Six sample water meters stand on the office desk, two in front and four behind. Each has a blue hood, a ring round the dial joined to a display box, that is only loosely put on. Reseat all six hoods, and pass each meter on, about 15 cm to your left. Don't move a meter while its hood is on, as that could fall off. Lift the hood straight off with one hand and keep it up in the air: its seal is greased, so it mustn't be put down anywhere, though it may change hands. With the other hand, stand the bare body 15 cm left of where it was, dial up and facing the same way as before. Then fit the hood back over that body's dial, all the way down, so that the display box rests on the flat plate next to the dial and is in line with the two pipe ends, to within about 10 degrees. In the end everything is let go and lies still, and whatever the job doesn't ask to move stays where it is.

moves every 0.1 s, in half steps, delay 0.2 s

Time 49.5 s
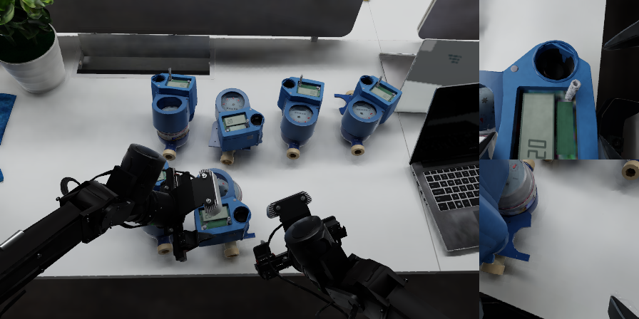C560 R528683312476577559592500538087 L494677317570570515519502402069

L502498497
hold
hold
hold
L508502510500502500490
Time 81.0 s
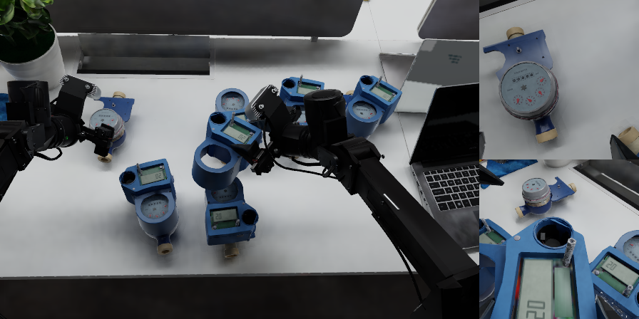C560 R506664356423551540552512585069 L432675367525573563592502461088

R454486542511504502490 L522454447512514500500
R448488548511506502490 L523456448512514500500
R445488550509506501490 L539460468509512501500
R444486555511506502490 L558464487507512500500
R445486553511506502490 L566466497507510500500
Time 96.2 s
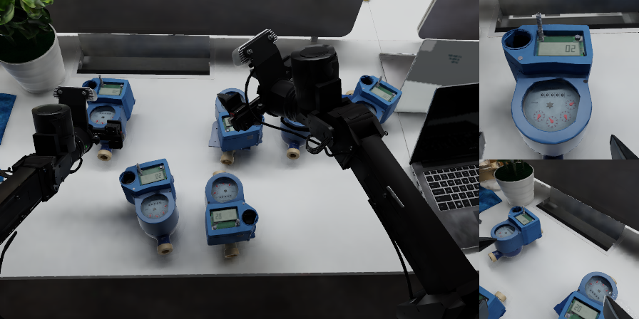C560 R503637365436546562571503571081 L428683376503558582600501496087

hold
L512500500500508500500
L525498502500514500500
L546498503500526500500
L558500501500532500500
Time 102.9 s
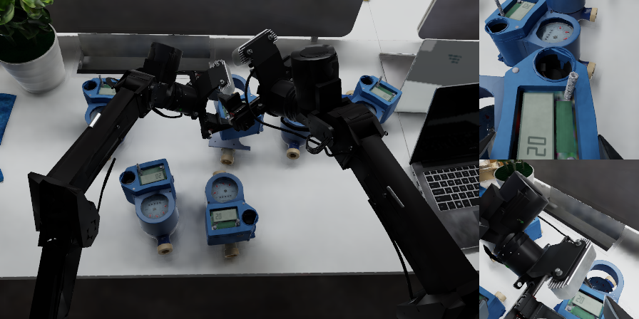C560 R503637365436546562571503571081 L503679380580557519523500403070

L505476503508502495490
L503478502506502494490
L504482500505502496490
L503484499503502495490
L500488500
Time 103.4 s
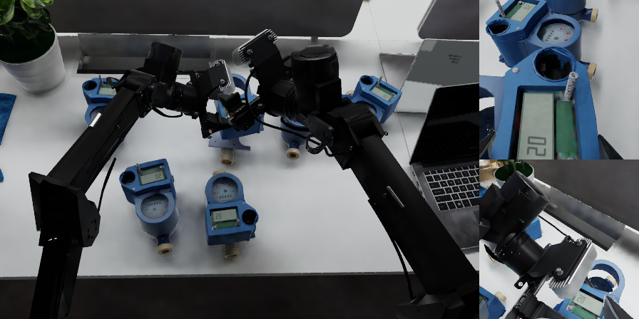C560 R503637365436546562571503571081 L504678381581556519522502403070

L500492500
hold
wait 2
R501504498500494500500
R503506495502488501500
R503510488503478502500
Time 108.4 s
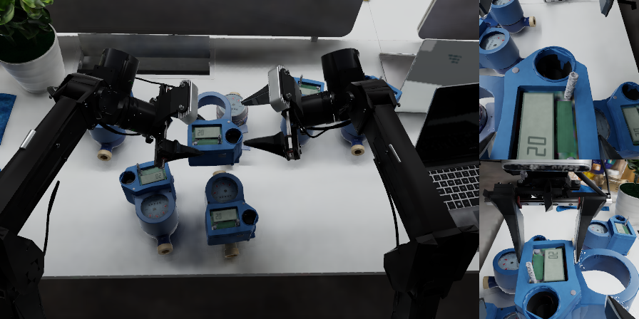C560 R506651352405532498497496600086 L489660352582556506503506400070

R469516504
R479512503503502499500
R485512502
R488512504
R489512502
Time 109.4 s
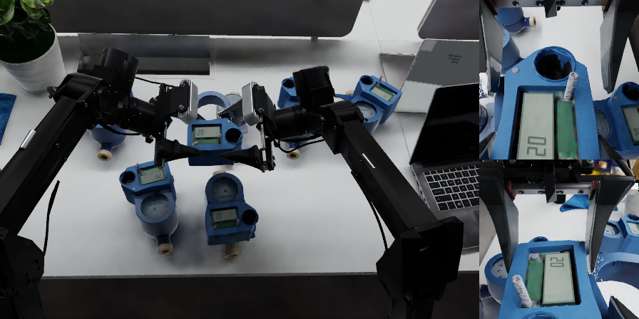C560 R497659351405531497495496600087 L489660352582556506503506400070

R495510504501502498461
R496506502501502498461
R498504503501502498474
R497504501499502497480
R497504501499502497480
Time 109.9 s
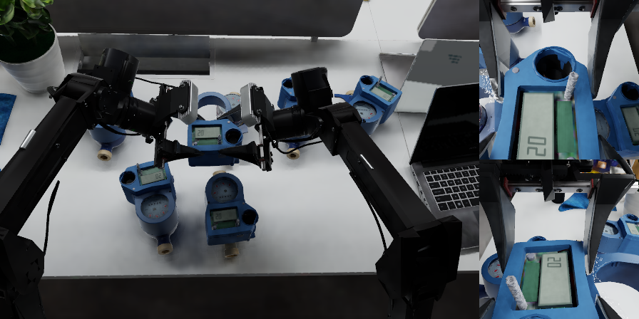C560 R496659352405531497496495600069 L489660352582556505503506400070

R497504501499502497480
hold
hold
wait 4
L502500501500500500520
L502500501500500500520
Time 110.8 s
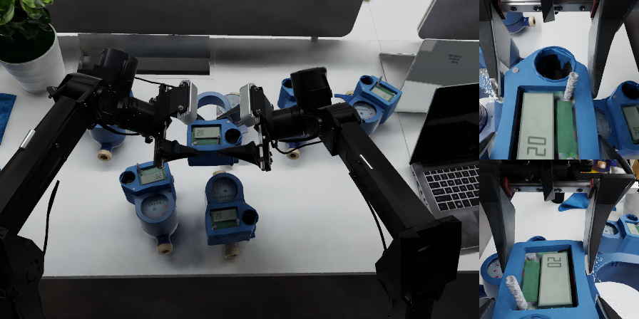C560 R496659352405531498496495600069 L489660352582557505503506400070

R501496498 L501500498500500500516
R503482499504494509490 L499508494
R501480498504494509490 L499508494
R501484498505494508490 L498504496
R498490499504496505490 L498504496
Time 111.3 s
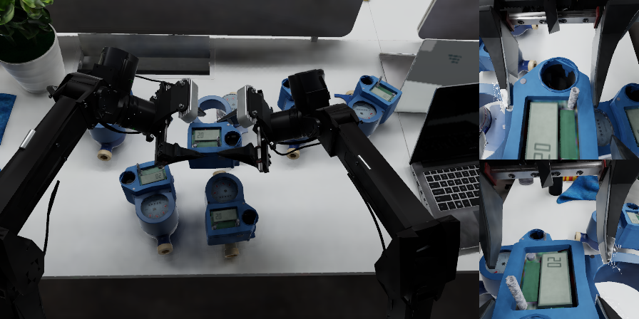C560 R496661352406533499498498600069 L490659352583556506503507400087

R500496500 L489488495
L481472497
L464456496
L453454496
L458468495
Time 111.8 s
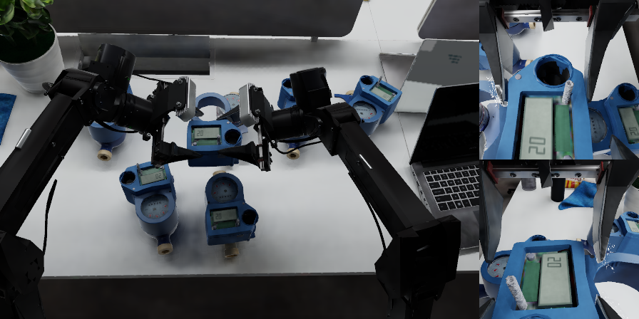C560 R496660352405531498496496600069 L487655351582556506503507400087

L470480495
R515502491500506500490 L485492498
R528504482498512499490 L495498497
R547500471498520496490
R560496469500526496490
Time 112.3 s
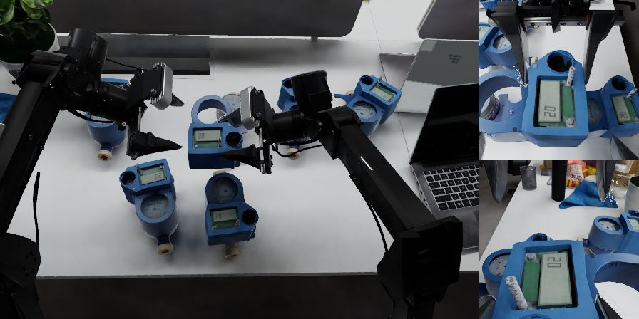C560 R498662349405531499498498600069 L480650351582557506503506400087

R549498479500522496490
R549502479500522496490 L503504507498496499500
R556508471499526494490 L506508513498492499500
R563506469496528495490 L508508517500488500500
R564504474498528496490 L514512526500480500500
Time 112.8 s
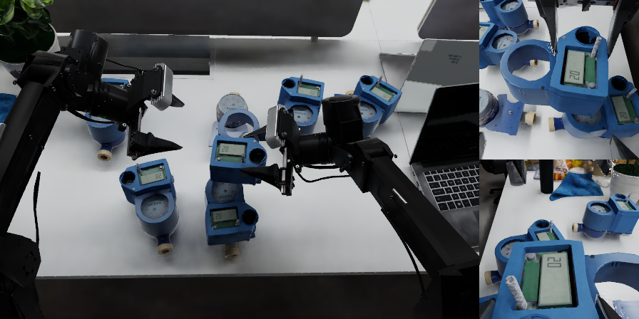C560 R510662341407533513514500599069 L480651352582556506505505400087

R566508471496528495490 L520518536501472503500
R547508478499522494490 L515514536501476503500
R538506484499520494490 L517518544501468503500
R537508486499518494490 L523524550499460502500
R529506492498514496490 L528530560501454503500
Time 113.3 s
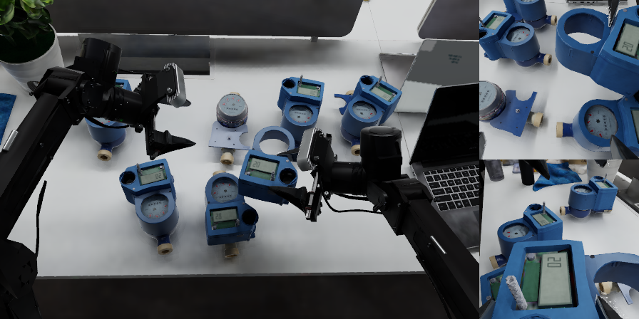C560 R523662333411535527530501595069 L484656357580557518520502402087

R513506501499508497490 L528526565501454503500
R505508503499506497490 L525524565501452503500
R504506505499506497490 L525528565500452500500
R504504505 L526536564497452501500
R503502507 L525534565499450502500
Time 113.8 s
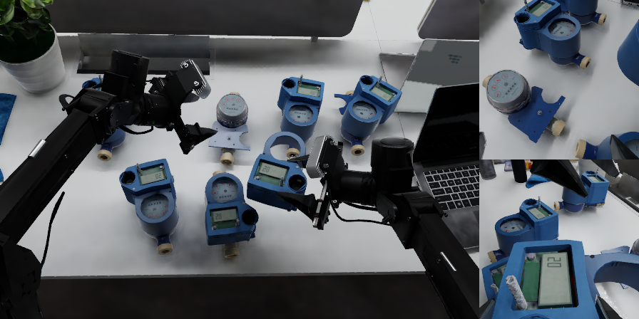C560 R526663332412536531534502594069 L492665368569560541550501414087

R502502504 L525530565499450502500
L524526567502450501500
L520524565502450501500
L520526562500452500500
L516524553500452500500
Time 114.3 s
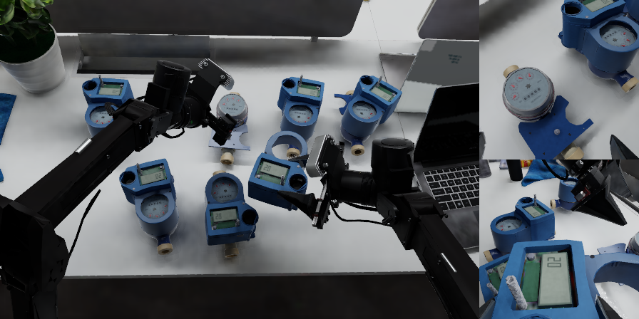C560 R526663333413537533536501593069 L499675381550564559576500435087

L510524544502452501500
L503512528503466499500
L499512521502468501500
L495510518502466501500
L497512517502466501500
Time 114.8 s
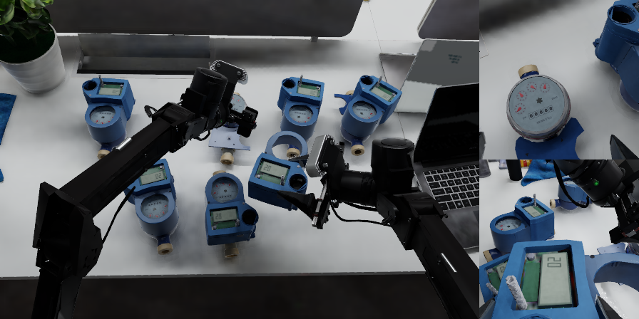C560 R526663333413537533536501593069 L503682388532566568591500458087

L496514510502470501500
L494510510502474501500
L494506510502474501500
L494504510503478499500
L493506507503478502500
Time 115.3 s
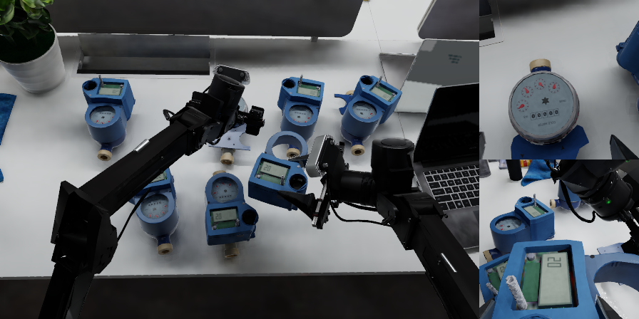C560 R526663333413537533536501593069 L503687389518567572597500476087

L493506507503476502500
L493502507503480502500
L494496506504488500500
L490490508504492500500
L490488508506494502500
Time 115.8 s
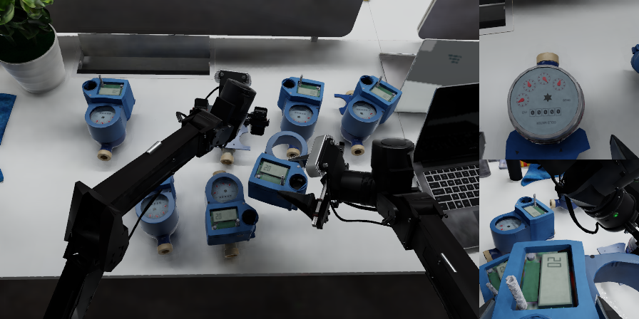C560 R526663333413537533536501593069 L504690389510568572599501486087

L490488508506494502500
L492488509506494502500
L494490506504496500500
L497492505
L498494503
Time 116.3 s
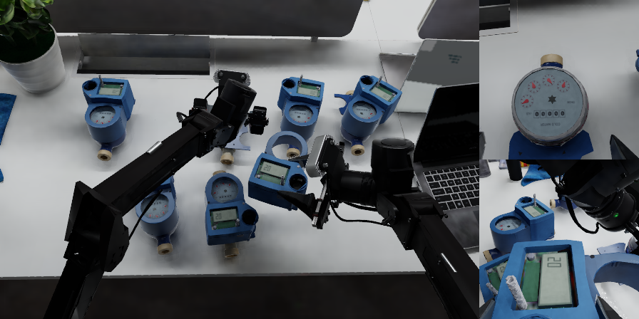C560 R526663333413537533536501593069 L503689390508567574599502488087

L499494502
L500496500
L500496500
hold
L502514511
L505530522
L506554532
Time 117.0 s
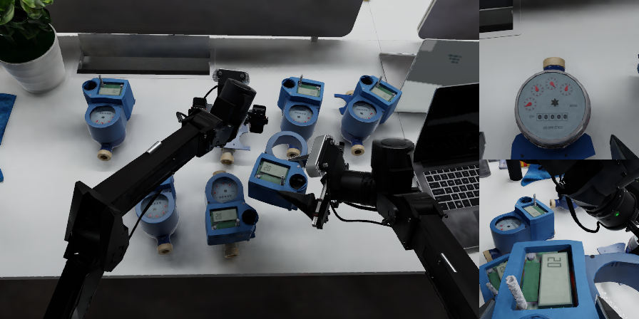C560 R526663333413537533536501593069 L503688390508566575599501489087

L506574532
L507566530
L509554527
L507536519
L505526510
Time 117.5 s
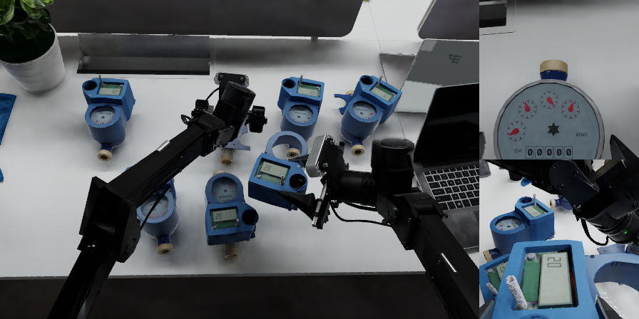C560 R526663333413537533536501593069 L503700398507566575599501490087

L504516505499502502472
L504512500500502500472
L501512498499502502481
L501512498499502502481
L503512499497502501481
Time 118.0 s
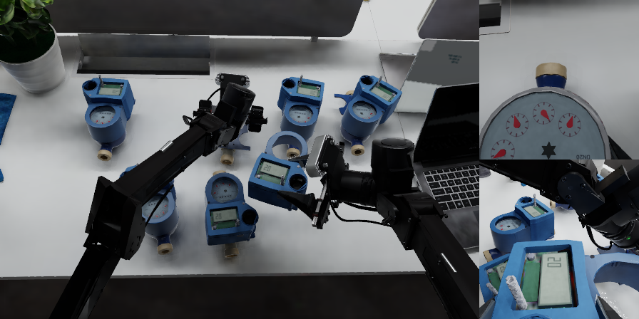C560 R526663333413537533536501593069 L504702399507566575599501490079

L504494505504502498490
L506472509508500495490
L508436514515500491490
L509404520519498488490
L481396519519498488490
L452390519521498490490
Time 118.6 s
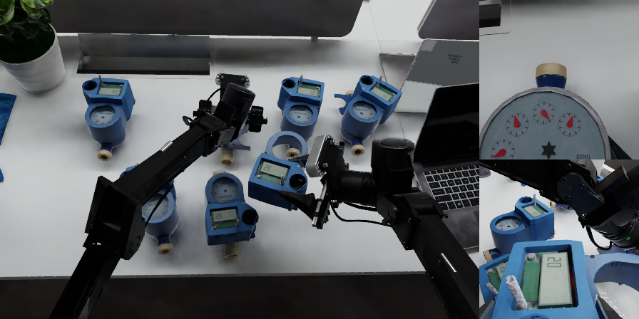C560 R526663333413537533536501593069 L504701399507566574599501489079

L453390522524498489490
L437386529527494491490
L427390529527494491490
L428398528528496489490
L431402530528498489490
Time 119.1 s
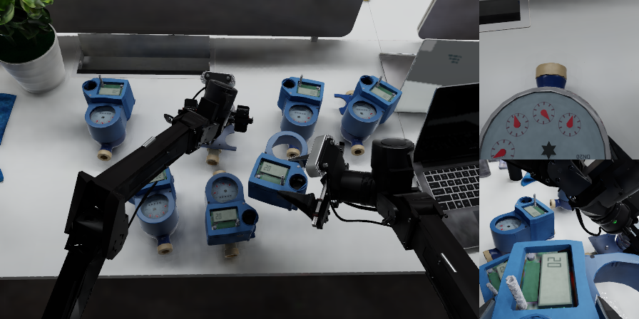C560 R526663333413537533536501593069 L491700398507569572599502488079

L437408529528498489490
L443414526528500489490
L439420525527500491490
L434424529527500491490
L461420532527500491490
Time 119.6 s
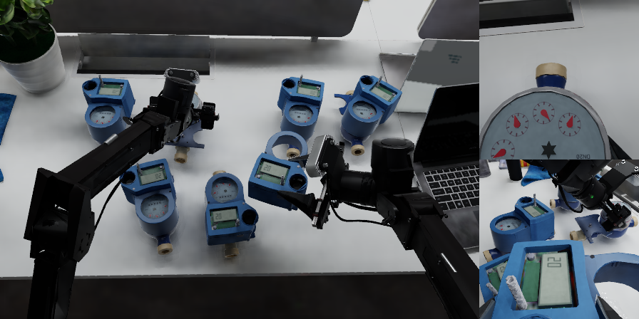C560 R526663333413537533536501593069 L473699397507568573599501490079

L491432532529500492490
L515446528531502491490
L522468518524504492490
L515482514515504495490
L510490511509502496490
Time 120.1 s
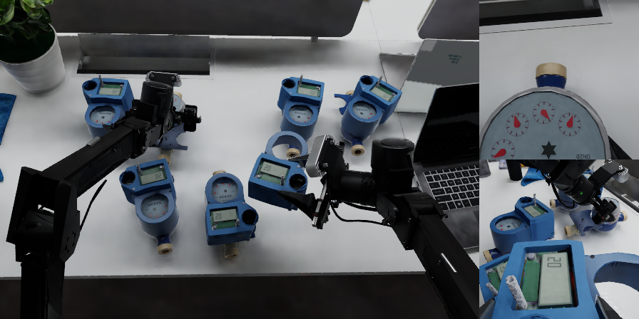C560 R526663333413537533536501593069 L466702398507566575599501490079

L508506503501502498490
L508508503
L507512500498502499490
L507510500500502500514
L506510502500502500510
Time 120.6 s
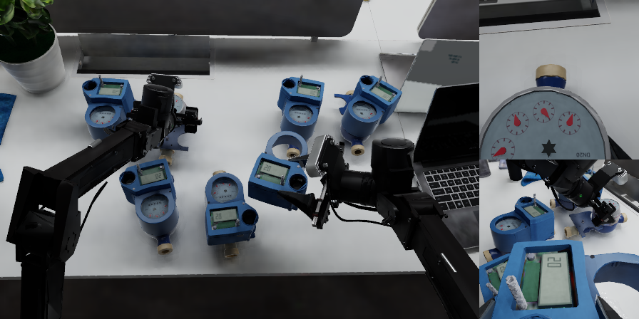C560 R526663333413537533536501593069 L466702398507565576599501490079

L507510500498502499509
L504508498
L504506498
L504506498
L502494489
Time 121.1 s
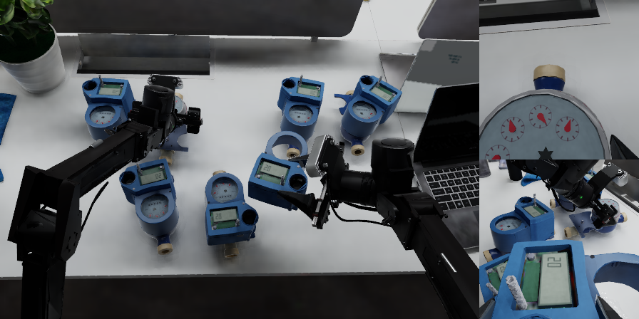C560 R526663333413537533536501593069 L467702398507564576599501490087

L501480484
L499466476
L499452476
L498446470
L496444465
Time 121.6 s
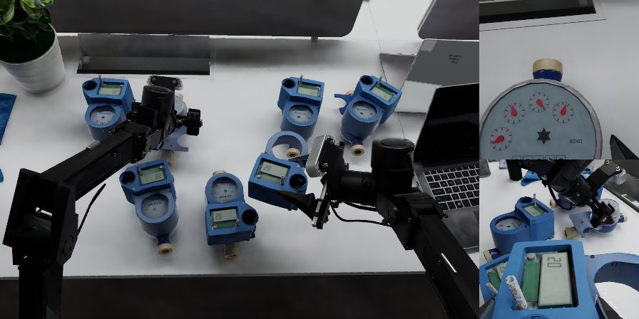C560 R526663333413537533536501593069 L467698395508565575599501489087

L495448466
L492456471
L493476481
L495490492
L498498496
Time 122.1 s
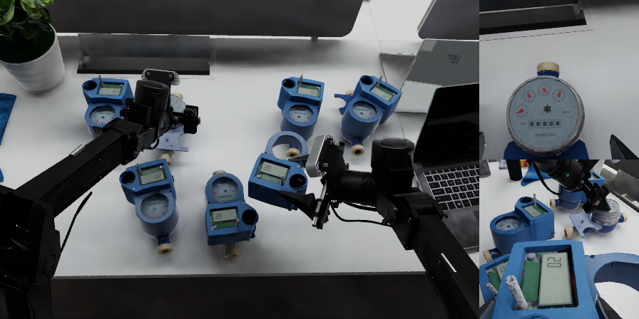C560 R526663333413537533536501593069 L467688389509565576599501488087

L498496496
L497496498
L497496498
L498496499
hold
hold
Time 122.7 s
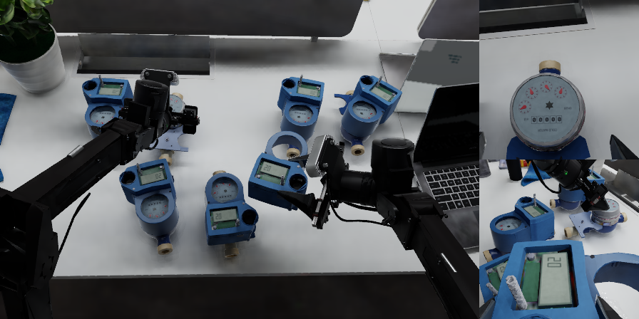C560 R526663333413537533536501593069 L466688389508565575599501489087

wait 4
R489496514 L484498492
R476494527502498501490 L467494484
R461488546502496501490 L447488478
R456486558502496501490 L434484477
R463486550 L445486482
R462488549502498501490 L449486480
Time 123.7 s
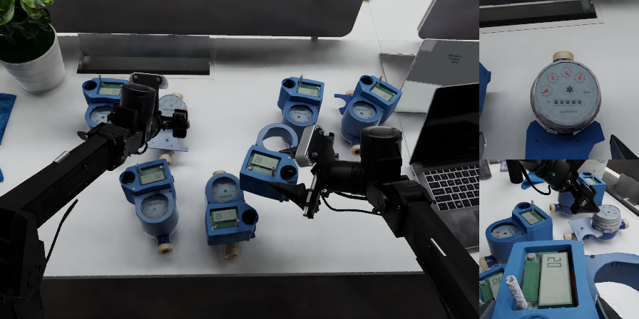C560 R520662340412536531533501594069 L457686384507566575600501490087

R456486555503498502490 L444488476
R453486560 L439486473
R453488560503498502490 L437486477
R451488559503496502490 L444488476
R449490558 L450490478
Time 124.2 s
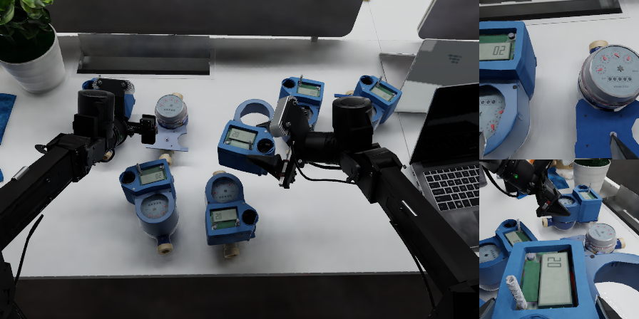C560 R510659352411535529531500595069 L443683377507566575600500491087

R446500551502496501490 L459492483
R442512546501496503490 L466496486
R442518544501496503490 L474498486
R440524535503496502490 L486500491
R439528530505496503490
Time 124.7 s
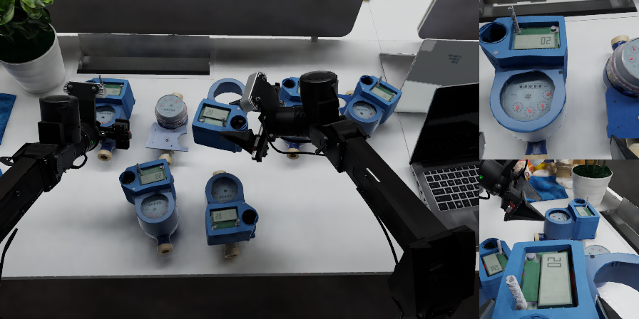C560 R496661364409533525526500597069 L433681373507565576600500490087

R439532525504496505490 L503504499
R463518517 L503504499
R470512514505498503490 L503504499
R470508517507498504490
R464516515505498503490
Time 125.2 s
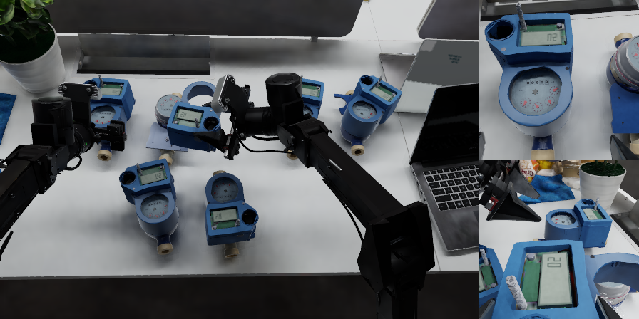C560 R485668368407531521522499598069 L432681373508565576599500489087

R469518511
R476508511
R486506510503500502490
R492506509
R494510506
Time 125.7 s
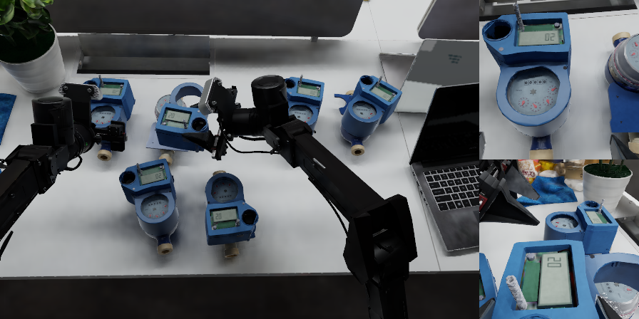C560 R479673369407530520520498598069 L432681372509565575599500489087

R494508506
R492508505
R493512503
R496506502
hold
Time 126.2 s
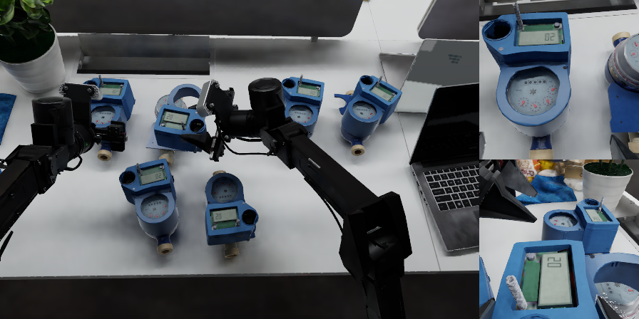C560 R478676370406529520520498598069 L432681372509565575599500489087

R498498503
hold
hold
hold
hold
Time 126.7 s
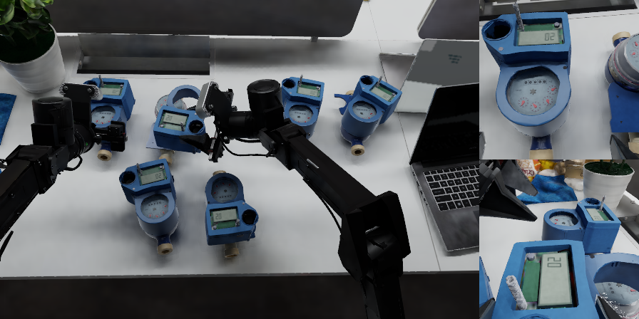C560 R477676370406529520520498598069 L432681373509565575599500489087

R484502514
R469504523502500501490
R460510526
R462510523
R469508523
R479506518
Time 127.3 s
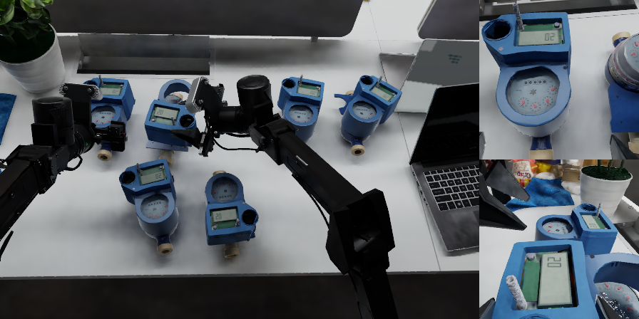C560 R470677375406528520520496598069 L432681373509565575599500489087

R491512511498496499490
R496518507498492499490
R500518504500490500490
R502512501500492500490
R506508499500492500490
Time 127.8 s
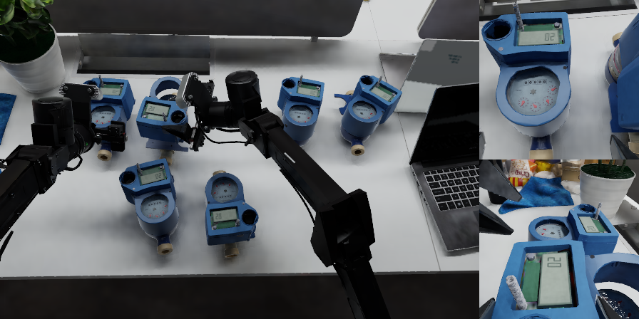C560 R467681379406528517517497598069 L432681373509565575599500489087

R507508497500490500490
R507512497500488500490
R508514498498490499490
R506508494498494499490
R504500493
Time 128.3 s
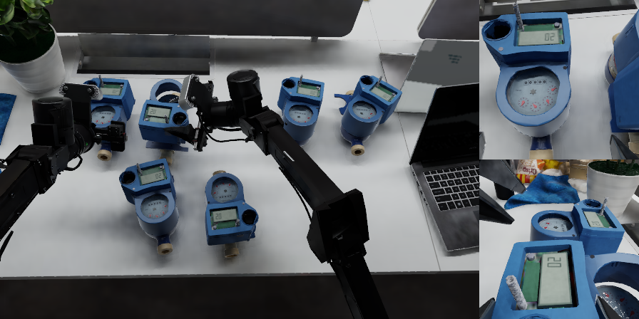C560 R468683379405528512512496599069 L432681373509565575599500489087

R502496494
R500492496
R502490497
R502492497
R501492498
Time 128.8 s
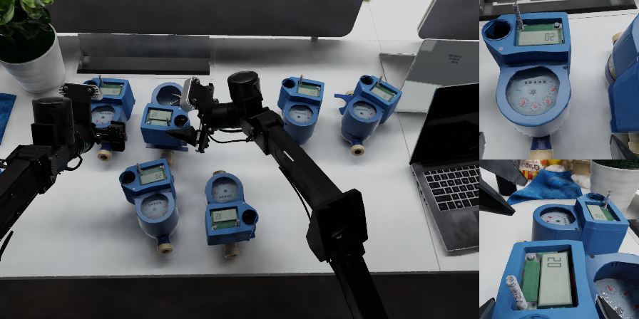C560 R468685379405529511511497599069 L432681373509565575599500489087

R503492499
R501494498
R500496500
hold
hold
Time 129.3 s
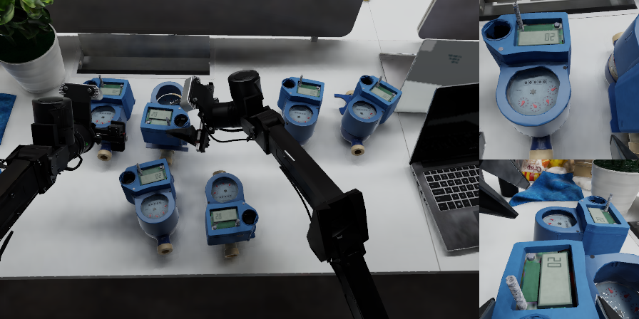C560 R468683378405528511510497599069 L432681373509565575599500489087

hold
R499506502
R495510504499498502490
R495514504
R499522502
R500524500
R500522500
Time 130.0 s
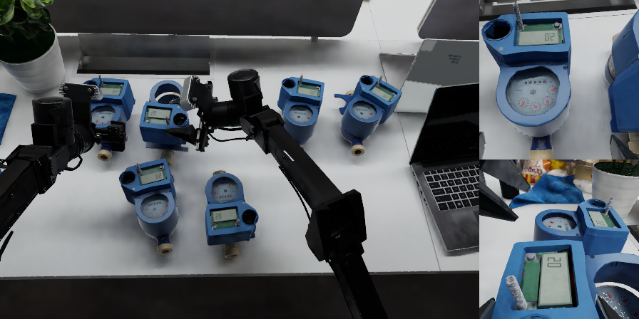C560 R468684379404527510509496600069 L432681373509565575599500489087

R501522498
R502520494
R500528496
R498536499495502497490
R500538500493502496490
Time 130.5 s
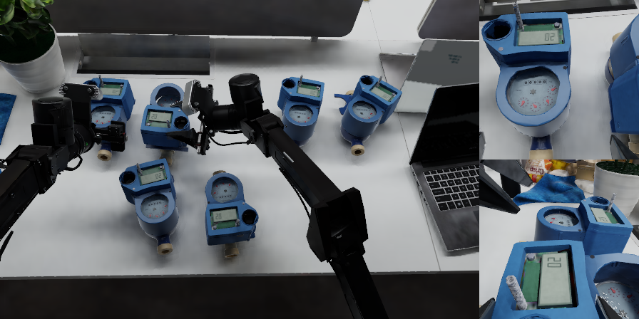C560 R468686378404525510508494599069 L432681373509565575599500489087

R498540499493504496490
R498540499492504495520
R497538498490502494520
R498534496489502495516
R499528497492502495500
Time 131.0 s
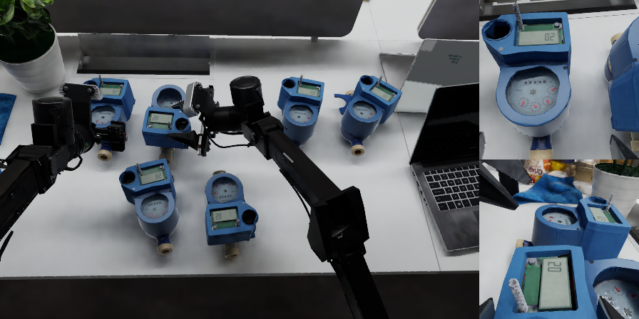C560 R468687379404525510509493599086 L432681373509565575599500489087

R500526500493502496500
R500524500493502496500
R500520500495502497500
R510502499
R520484498
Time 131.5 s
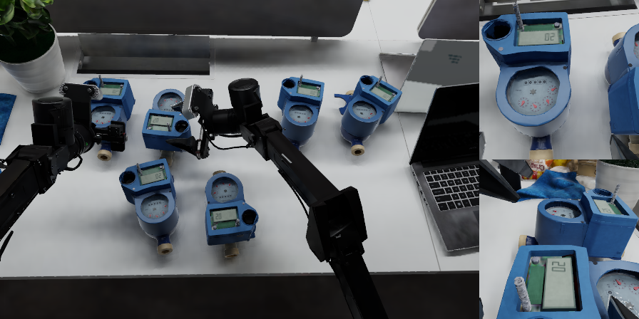C560 R468690378404526509508496600087 L432681373509565575599500489087

R537464497
R552450497
R553448495
R546458494
R527478495
